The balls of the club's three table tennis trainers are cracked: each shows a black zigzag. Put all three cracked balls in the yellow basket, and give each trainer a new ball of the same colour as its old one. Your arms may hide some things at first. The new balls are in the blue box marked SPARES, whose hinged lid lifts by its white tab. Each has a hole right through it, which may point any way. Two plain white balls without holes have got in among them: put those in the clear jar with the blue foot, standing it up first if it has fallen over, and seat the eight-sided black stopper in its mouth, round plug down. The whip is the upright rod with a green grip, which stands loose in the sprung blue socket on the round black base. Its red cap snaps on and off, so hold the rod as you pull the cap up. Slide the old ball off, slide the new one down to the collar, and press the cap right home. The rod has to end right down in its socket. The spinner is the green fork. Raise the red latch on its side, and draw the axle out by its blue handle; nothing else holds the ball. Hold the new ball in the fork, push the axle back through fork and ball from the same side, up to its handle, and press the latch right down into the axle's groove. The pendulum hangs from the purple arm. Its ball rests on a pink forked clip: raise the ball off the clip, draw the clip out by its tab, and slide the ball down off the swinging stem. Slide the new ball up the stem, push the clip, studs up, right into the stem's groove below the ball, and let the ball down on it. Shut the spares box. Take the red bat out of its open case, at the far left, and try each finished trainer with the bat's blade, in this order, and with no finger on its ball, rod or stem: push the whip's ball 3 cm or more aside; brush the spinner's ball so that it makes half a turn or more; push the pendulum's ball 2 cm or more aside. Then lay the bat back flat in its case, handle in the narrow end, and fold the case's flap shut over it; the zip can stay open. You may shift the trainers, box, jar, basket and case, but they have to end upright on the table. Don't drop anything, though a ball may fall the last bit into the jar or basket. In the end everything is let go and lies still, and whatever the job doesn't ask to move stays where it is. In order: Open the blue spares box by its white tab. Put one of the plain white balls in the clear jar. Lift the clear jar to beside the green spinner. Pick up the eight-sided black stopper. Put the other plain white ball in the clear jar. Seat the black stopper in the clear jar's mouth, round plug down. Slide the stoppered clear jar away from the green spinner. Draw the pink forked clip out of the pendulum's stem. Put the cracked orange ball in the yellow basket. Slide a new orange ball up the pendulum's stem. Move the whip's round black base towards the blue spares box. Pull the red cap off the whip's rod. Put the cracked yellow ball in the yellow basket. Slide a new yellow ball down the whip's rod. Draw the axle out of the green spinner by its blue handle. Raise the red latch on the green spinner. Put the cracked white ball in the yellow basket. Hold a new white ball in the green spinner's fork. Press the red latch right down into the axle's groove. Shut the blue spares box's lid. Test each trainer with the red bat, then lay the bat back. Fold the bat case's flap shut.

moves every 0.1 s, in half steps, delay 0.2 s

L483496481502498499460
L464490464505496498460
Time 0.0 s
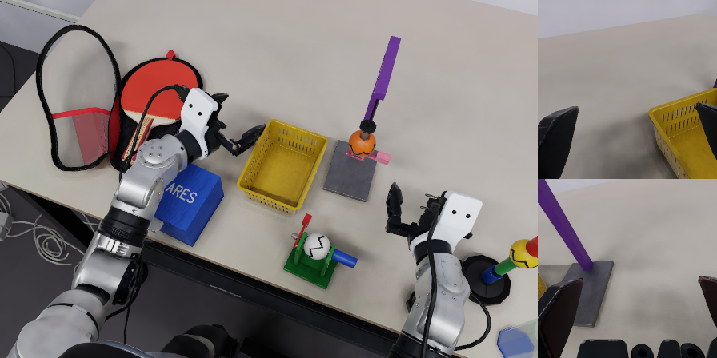C562 R562648329508529595596522485085e536638249 L491640364568518571572501431085e443639288

L450480448509494496472
L443468447513492494491
L446466448513492494500
L443466447513492494500
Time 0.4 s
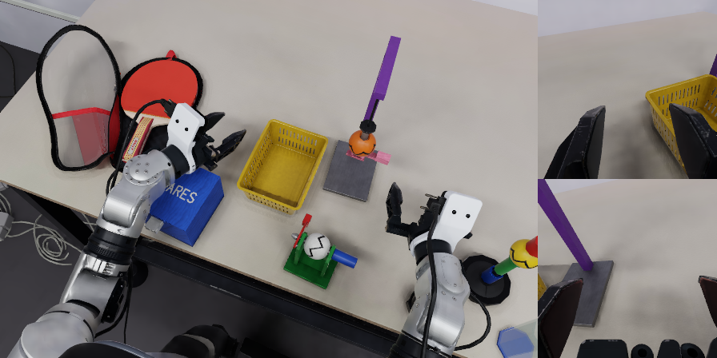C562 R562648329508529595596522485085e536638249 L484640356566516573574503432045e438643282

L442468445513492494500
L440470446513492494500
L441476443511492495500
L442482441511492495500
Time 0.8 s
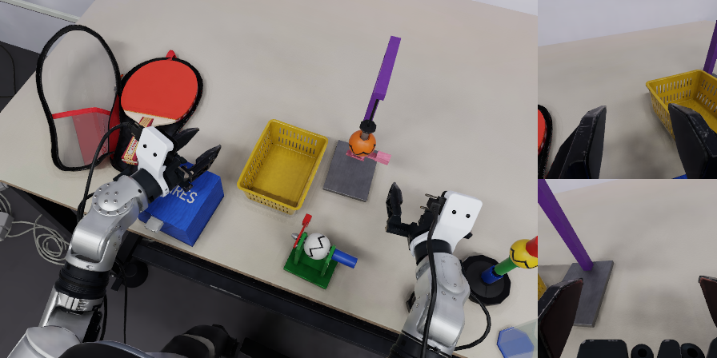C562 R562648329508529595596522485085e536638249 L474637346564511576576505436045e431646271

L448486443511492495500
L451494441512492492500
L452504438510492493500
L452510438508492494500
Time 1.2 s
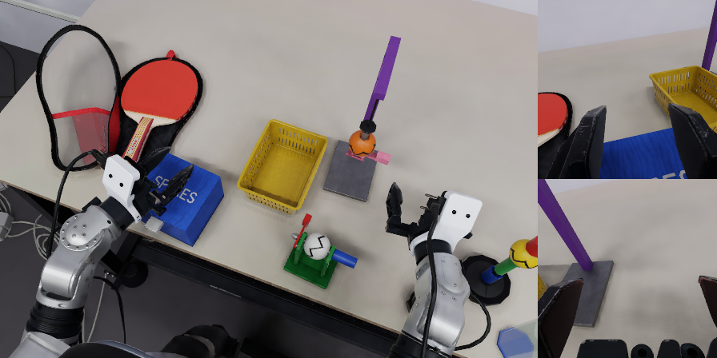C562 R562648329508529595596522485085e536638249 L465636336560505580580505440045e427646257

L452512438509490496500
L451516436509490496500
L453518436510490498500
L461524443508490499500
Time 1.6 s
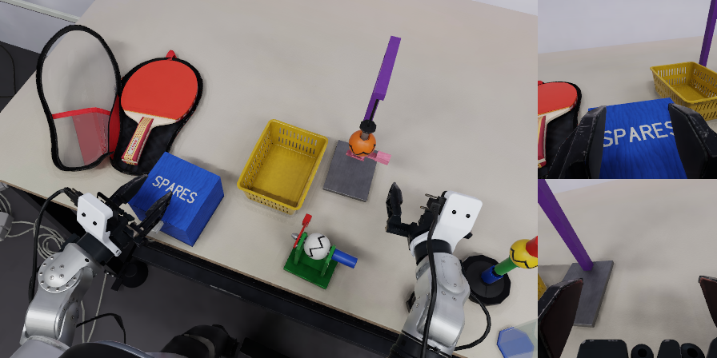C562 R562648329508529595596522485085e536638249 L457639325556499583583503444045e428645243

L469528451504490498500
L476530458501492497500
L480528465499494498500
L484522474
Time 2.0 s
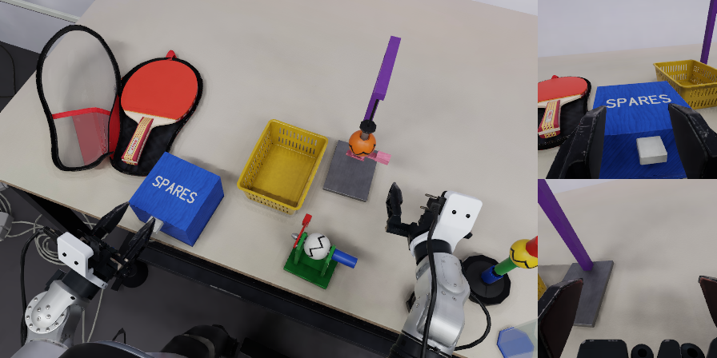C562 R562648329508529595596522485085e536638249 L452642316551494586586503449045e432643233

L489522481496494500500
L494524483494494501500
L497526484493494499500
L500526485493496499500
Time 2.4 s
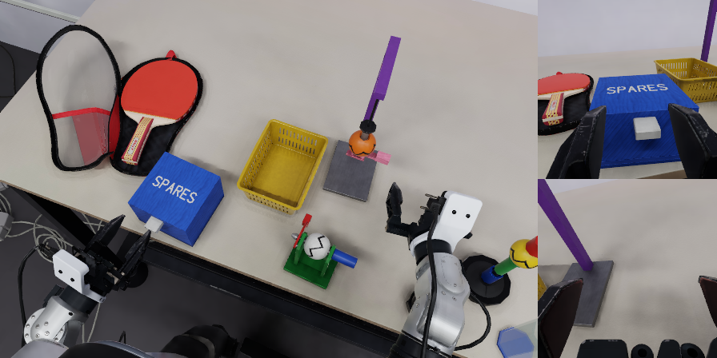C562 R562648329508529595596522485085e536638249 L451645314549493587587502451045e435642230

L500526487493496499500
L500526485493496499500
L500524485494496501500
L499520487
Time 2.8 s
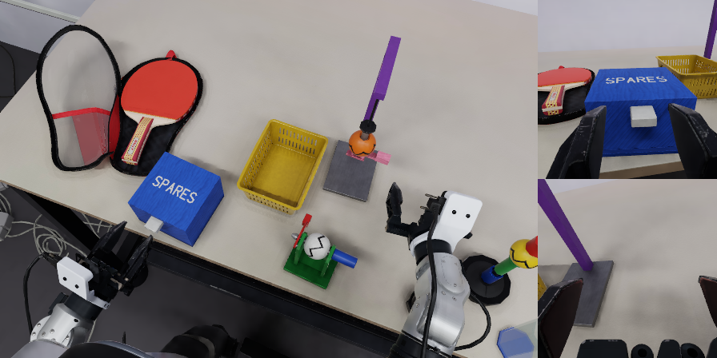C562 R562648329508529595596522485085e536638249 L451648313547493588588500453045e437642229

L498514490
L497512493
L497510493
L497510493
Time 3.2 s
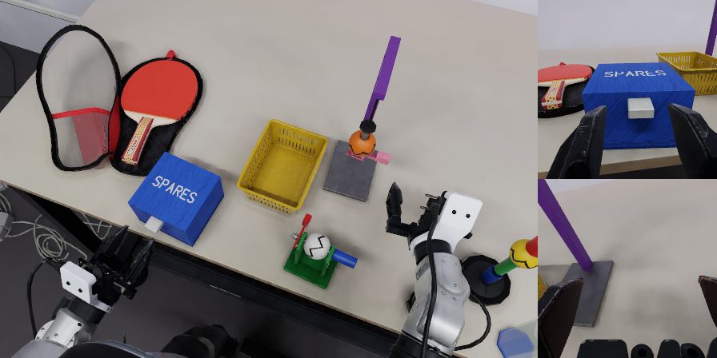C562 R562648329508529595596522485085e536638249 L451649312546493589589500454045e438642228

L497510493
L498508495
L498506496
L499504498
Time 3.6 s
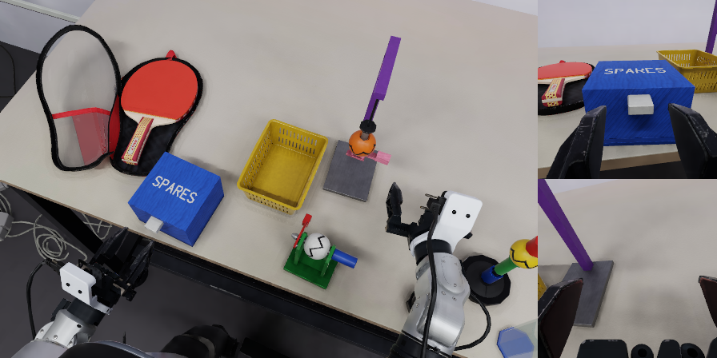C562 R562648329508529595596522485085e536638249 L451649311546495589589500454045e438642228

hold
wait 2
L505502506
L511506515
L514508522
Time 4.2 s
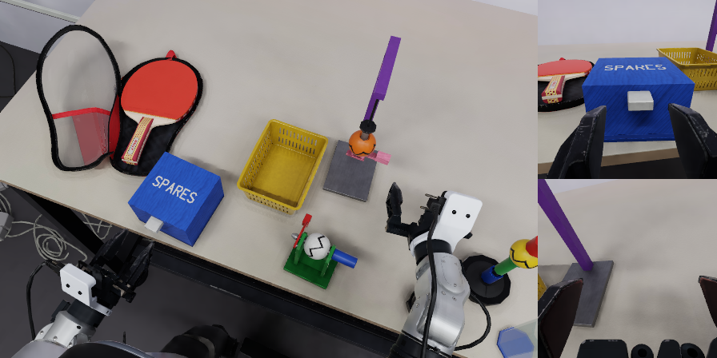C562 R562648329508529595596522485085e536638249 L451650311546495589589499454045e438642228

L514508522
L511508519
L510506517
L505504511
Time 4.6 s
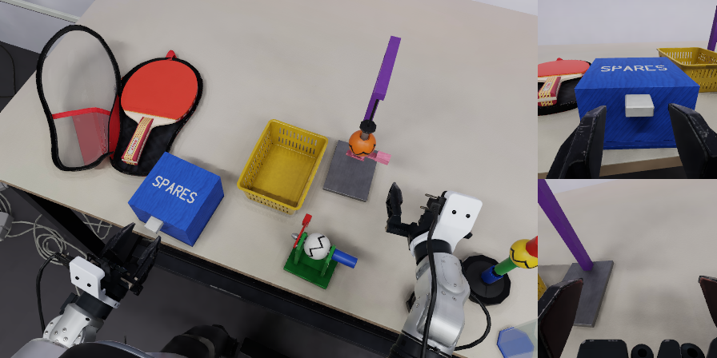C562 R562648329508529595596522485085e536638249 L454651315546495589589499454045e439643230

L507504510
L508504512
L509504516
L508502512
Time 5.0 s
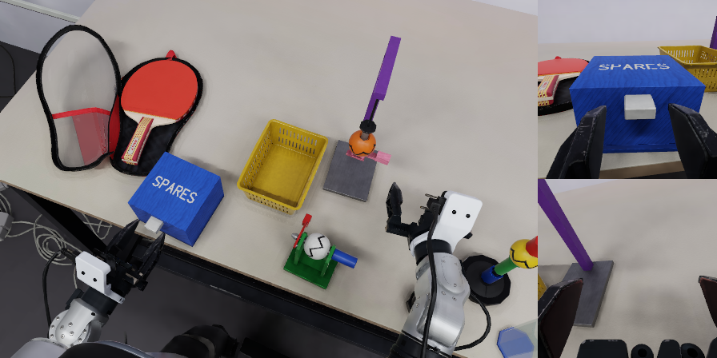C562 R562648329508529595596522485085e536638249 L455652316546495589589499454045e439644232

L503502507500502500473
L502500504500502500473
L502498504502500499484
L502496504
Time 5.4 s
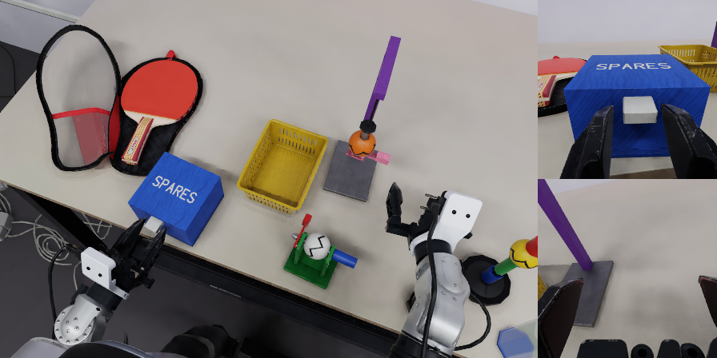C562 R562648329508529595596522485085e536638249 L455653318546496589589499454022e440645233

L502496504
L499498503
L501498502500500500506
hold
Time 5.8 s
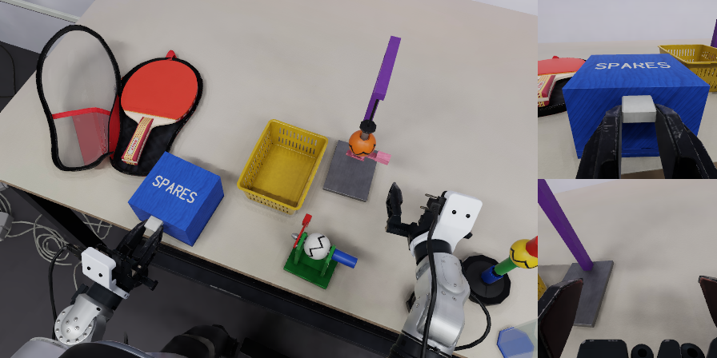C562 R562648329508529595596522485085e536638249 L455653318546496589589499454022e440645233

hold
hold
L503484507
L506468513500498500500
L513448525
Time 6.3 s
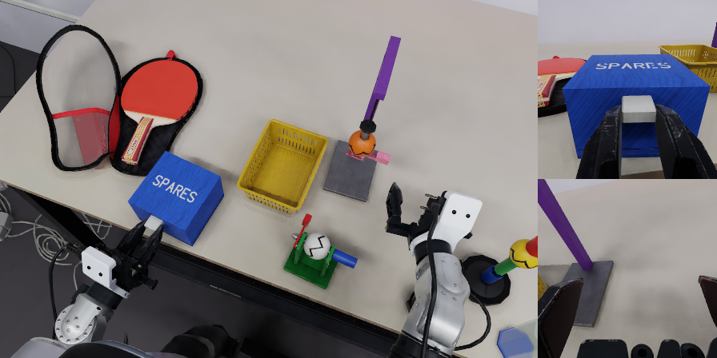C562 R562648329508529595596522485085e536638249 L455652318546496589589499454022e439645234

L517434532502496499500
L522432543
L523438547
L528448551497500503500
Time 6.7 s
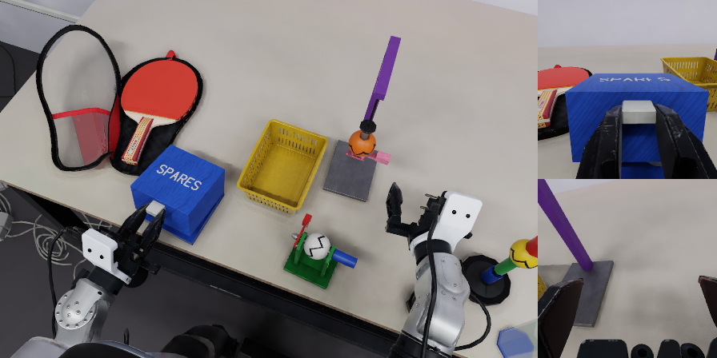C562 R562648329508529595596522485085e536638249 L458643324544496590590499456022e438647238

L528458553489500505500
L528470551478500510500
L525478550467500515500
L524490544460502518490
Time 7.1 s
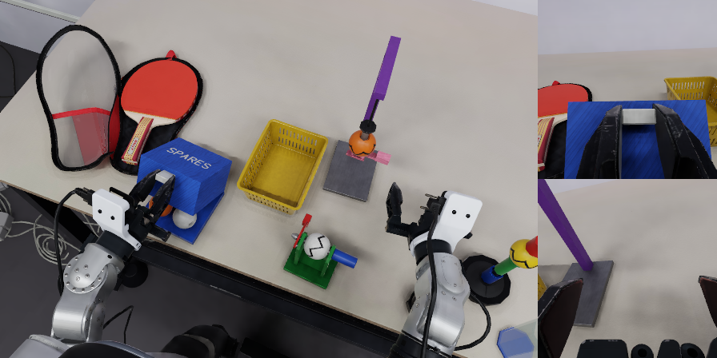C562 R562648329508529595596522485085e536638249 L463635334544502590590500456022e437649253

L520496539457500517490
L517504538457500517490
L517506538456500520490
L516510541456498520504
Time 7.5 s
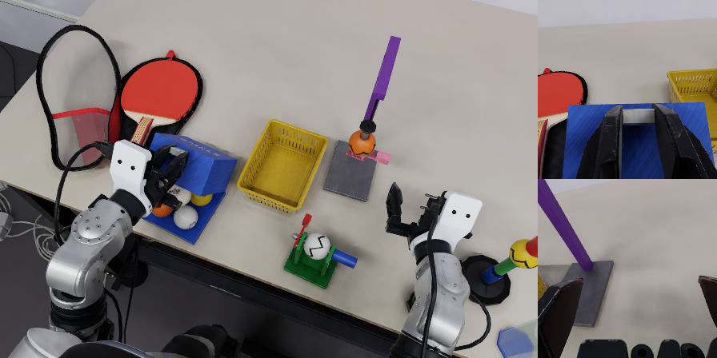C562 R562648329508529595596522485085e536638249 L468633341543527586589500455022e437645275

L516514539458498519500
L514512522469502510490
L516514517472502506490
L515514518475502507490
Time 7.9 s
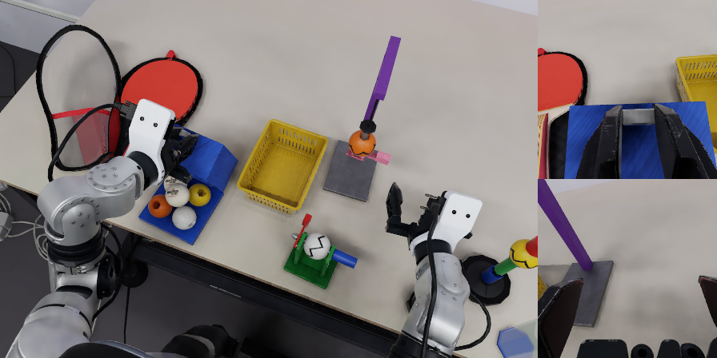C562 R562648329508529595596522485085e536638249 L470633348537549579590502456022e438635291

L515514519475502507490
L511514515478502505490
L509512509484502503490
L508512507485502505490
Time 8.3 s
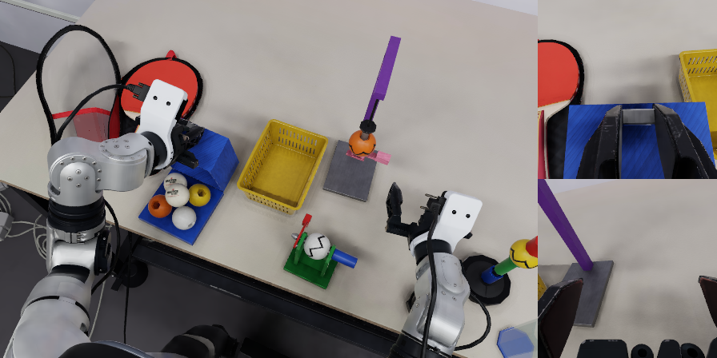C562 R562648329508529595596522485085e536638249 L472634352535559573590501456022e438629296

L508512507483502506490e493468514
L509512509481502506490e492464517
L510514508482502504504
L506510504488502503521
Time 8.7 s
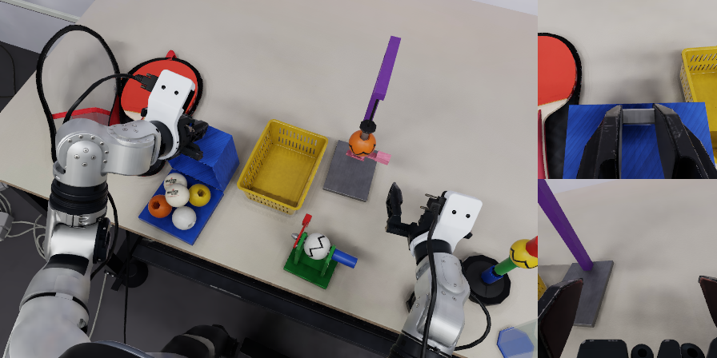C562 R562648329508529595596522485085e536638249 L473635354533565568590501456022e438625299

L503508501494502501520
L501498502498500496514
L502494504
L503492503
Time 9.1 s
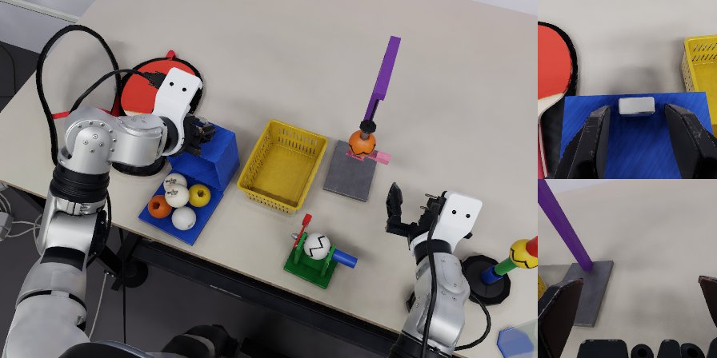C562 R562648329508529595596522485085e536638249 L473637354532569565589502455041e438622300

L501492502
L501494502
L501494502
L502494504
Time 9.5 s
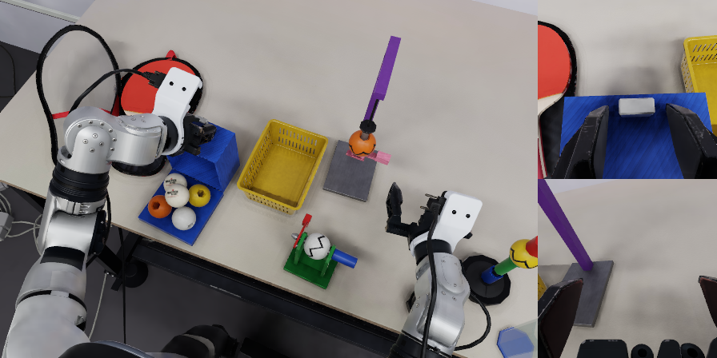C562 R562648329508529595596522485085e536638249 L473637354532570564589501455041e438622300

L501494502
L501494502
L501496502
hold
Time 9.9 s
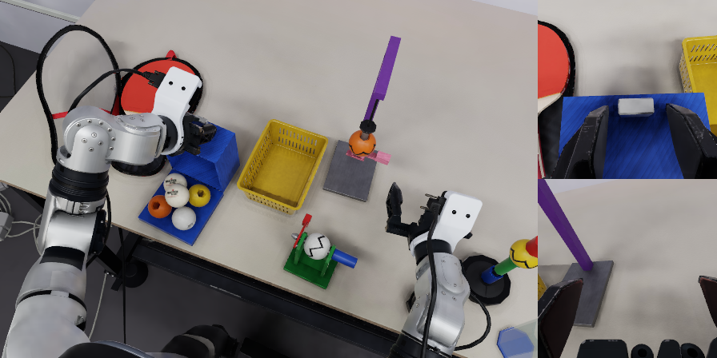C562 R562648329508529595596522485085e536638248 L473637354533570564589500455041e438622300

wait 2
R504490474500510500491 L491486484503502501500
R505482449502520499491 L481474467506502499500
R507468429504526498495 L470478448512506497506
R504458426506528499500 L464488440516510493506
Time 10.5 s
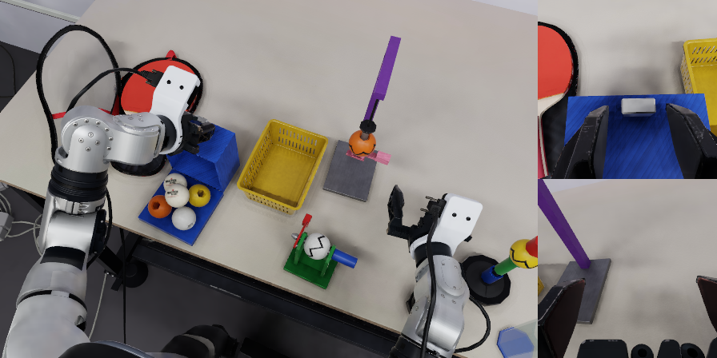C562 R563648325514530594595521479077e535640246 L472635352532568566590501456041e436623299

R506458427506528499500 L460490441521510493500e422526445
R506470422504526500500 L462498440521508493500e424528435
R509478419502524499500 L466508441519506494500
R510484421501522497500 L475516441516504491500
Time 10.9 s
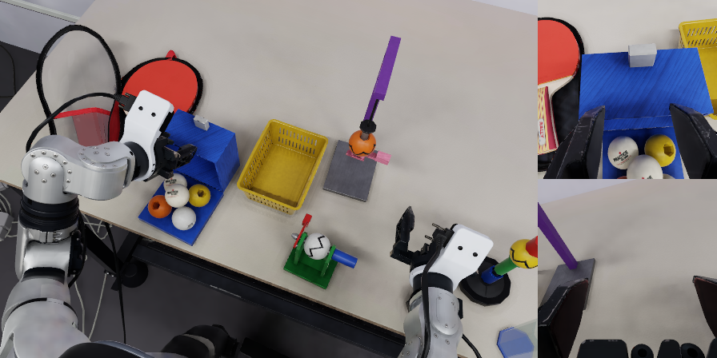C562 R564643312530527591591521464077e530645238 L464636342536562570588503452047e428629291

R510494421498518496500 L472524449509496496500
R512506420497514497500 L474538448500492500500e463522429
R511512418497514497500 L478548446494490501500e462512425
R512514420497512497500 L486542454494490501500
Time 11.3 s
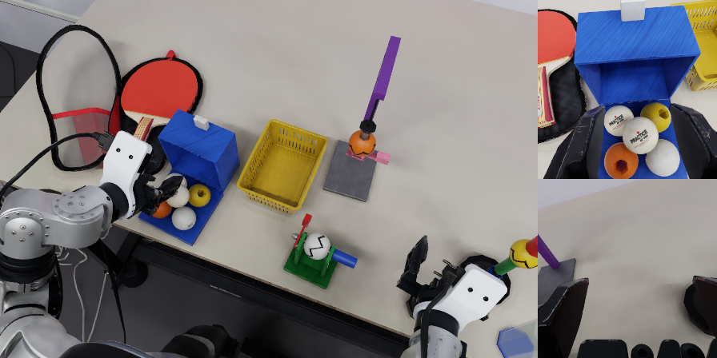C562 R566642297542528586586519452077e526648230 L460641331539558571587501451047e421635279

R512512420496512495500 L493536461493492499500
R513512422496512495500 L491536467490492502500
R507506448498508496500 L489528476493494503500e480492470
R510506449499506498500 L492516488495498502500e476484482
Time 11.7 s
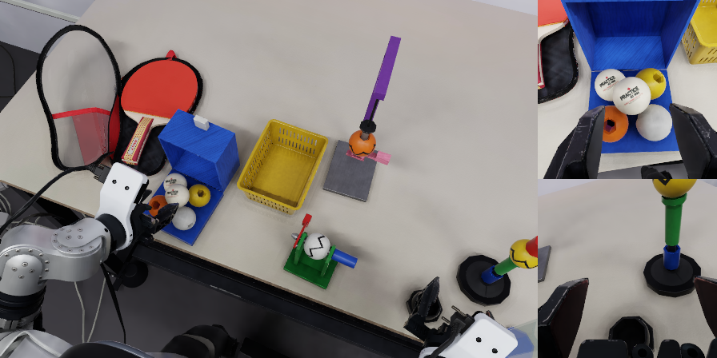C562 R569645283550530581582515444077e522649220 L459648324536561571590498456047e417637270

R514512439497508497500 L496508495
R517518422494510496500 L498506496
R530512431492506493500 L494510496
R540506447490500493500 L494510496
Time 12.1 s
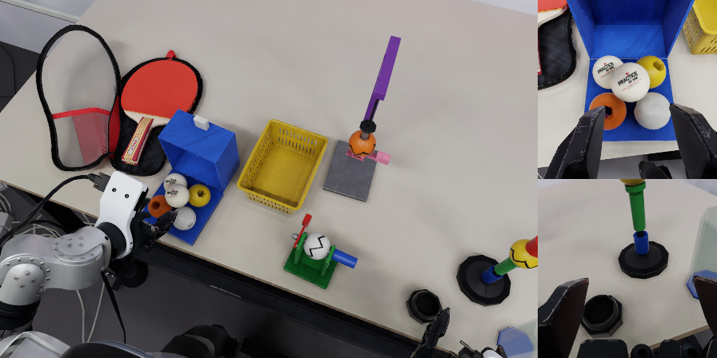C562 R571647273554531578579513440077e520648213 L459649323536561570590498456047e415636268

R545508458489498494500 L495508498
R535512462489500496500 L496506500
R531512471490498498500 L496504500e491492495
R529508478490498498500e523484478 Le489492496
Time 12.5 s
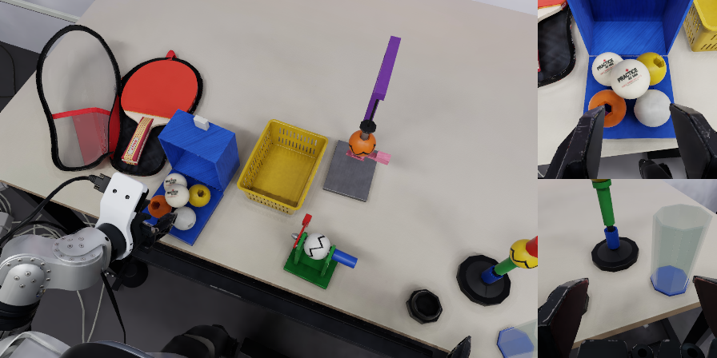C562 R577647266555531577580506441077e521645207 L458650322535563570590498457047e415636267

R529508482490498498500
R522508486494498501500
R518510487494498501500
R518506487494498501500
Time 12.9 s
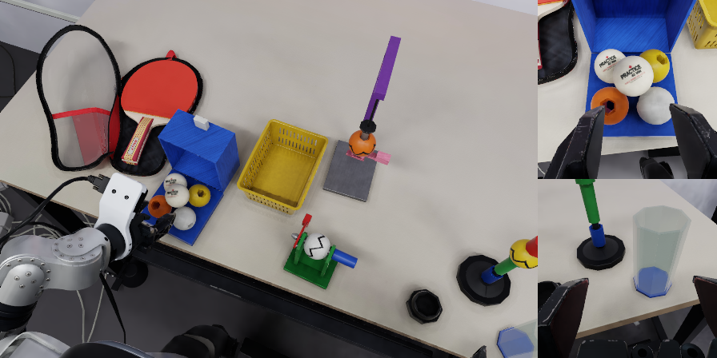C562 R582647264554533577582502442077e525643205 L458650322534563570590498457047e414635267

R520506486495498498500
R518504485
R514506487
R509504487
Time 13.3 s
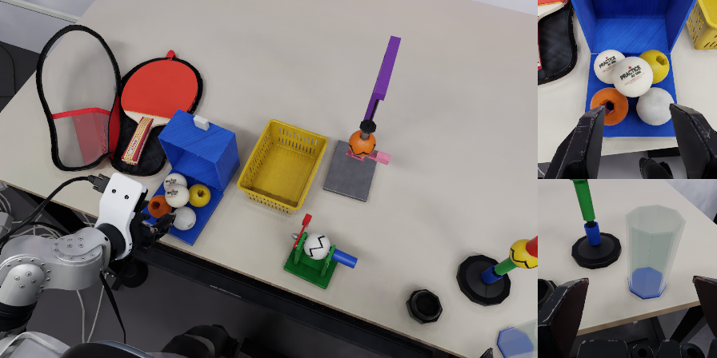C562 R584648264552534579583501445077e527642204 L458650322535563570590498457047e414635267

R508504488
R506504489
R506504489
R506504489
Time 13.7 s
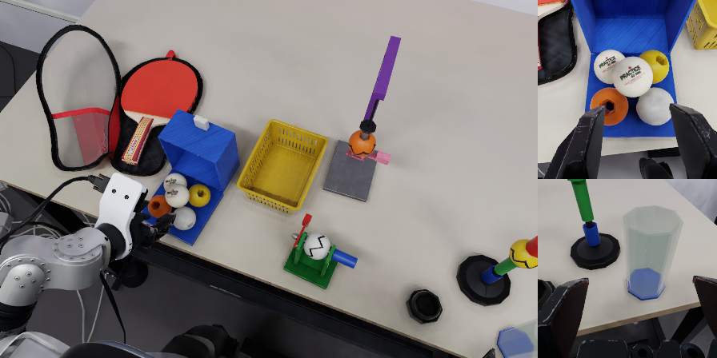C562 R584648264552534579583501445077e528642204 L458650322534563570590498457047e414635267

R504504489
R503502492
R502502495
hold
hold
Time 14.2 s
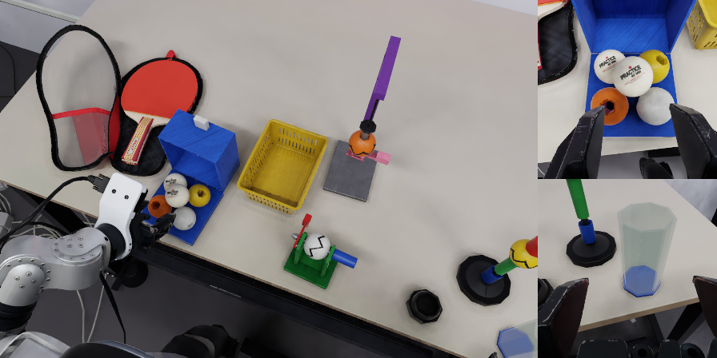C562 R585648263552535578583501444077e528642203 L458650322534563570590498457047e414635267

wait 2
R510508507498494501494 L505504511
R519516513498488501494 L509510520
R529524526498482501500 L512520532
R532530532500478500500 L513526534
R523522522500486500500 L509522524
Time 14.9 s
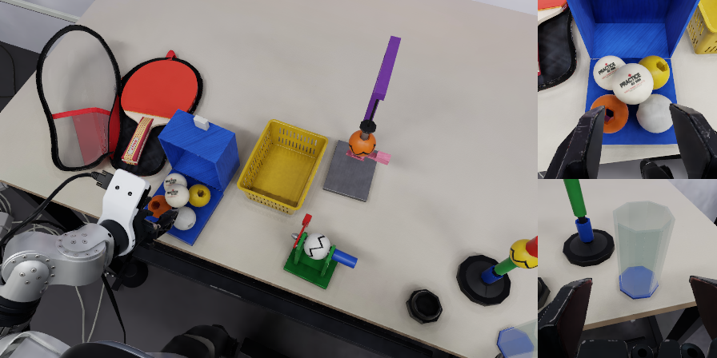C562 R588650264548536580586500449071e531641204 L459651325535562570590498456047e415636269

R519518522500490500500 L507522521
R515508528500494500500 L509520520
R514504526 L508516518
R510504522 L507514515
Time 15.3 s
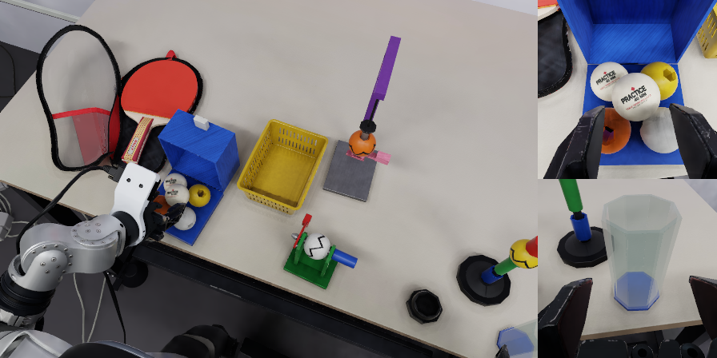C562 R592653269542535584589500455071e535640208 L461654329534563569590499457047e418637271

R507502521 L506510513
R508498523 L508506512
R507498521 L507506510
R507498515 L505502506
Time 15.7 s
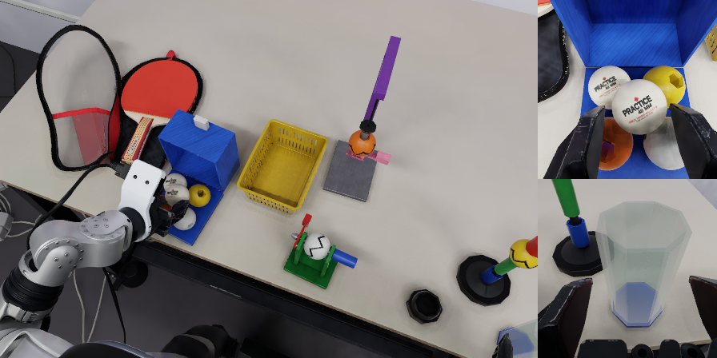C562 R594654272541536584590500456071e538640211 L461657332534564569590499457047e419638272

R507498515 L503502503502498499494
R507496516 L505498502501500497494
R509494520 L505498502501500497488
R505496515 L503496501502500499488
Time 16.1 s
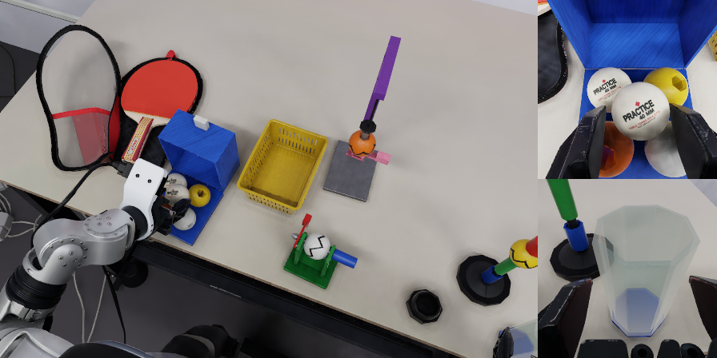C562 R595654274541536584590500456071e539640213 L462657332534563569590499457042e419638272

R501496508502498499494 L501496502502500499488
R501496506502498499494 L503496501502500499488
R501494506502498499488 L503498501500500500494
R500494504502500499488 L503498501500500500494
